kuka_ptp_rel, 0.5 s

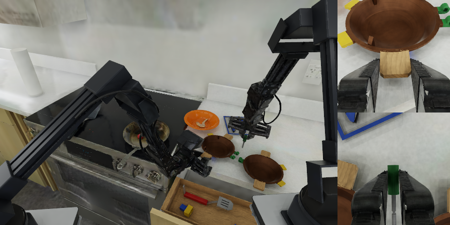R joints 0 32 32 71 -16 -44, 427 -350 61, 46 -27 -85, -53 -85 -1, 12. L joints -53 61 10 -1 -49 3, 358 -169 29, 58 -72 -37, -78 -62 0, 35. Camera -186 16 596, 84 -6 -54, -8 -100 0

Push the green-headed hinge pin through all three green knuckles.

R: PTP_REL {A1 -0.40, A2 2.20, A3 -0.46, A4 -4.41, A5 -0.67, A6 5.10}
R: GRIP(0.0)
L: GRIP(0.0)
